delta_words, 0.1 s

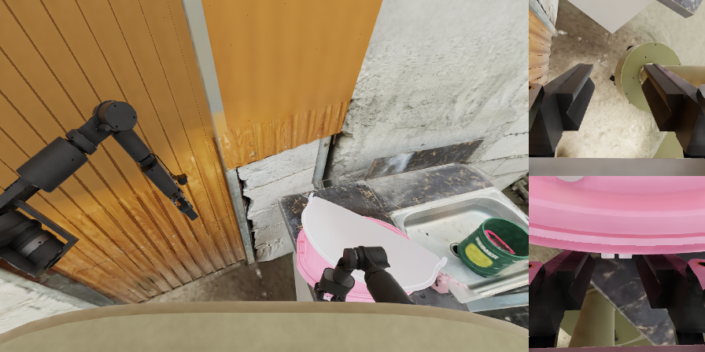R 230 1003 289, 0 100 -1, 93 0 -36, 35. L -228 642 433, 37 92 -14, 50 -32 -80, 42. Base. Camera 1018, 0 74 67, 100 0 0

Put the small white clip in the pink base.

R right 0 tipaway 0 close 7 L right 0 open 2 B500500500
